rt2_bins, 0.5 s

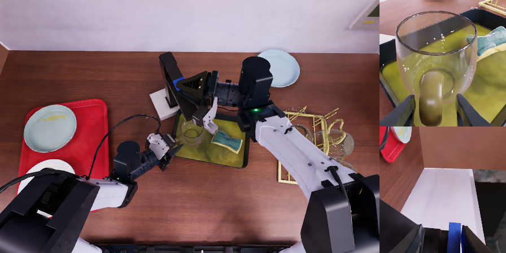R 430 24 252, 21 97 -12, 1 11 99, 29. L 340 47 64, 60 -72 -35, -77 -64 -1, 36. Camera 149 -1 707, 36 1 -93, 2 -100 0

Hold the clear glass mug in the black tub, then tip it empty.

0 121 100 132 124 139 123 181 128 128 128 128 128 128 158
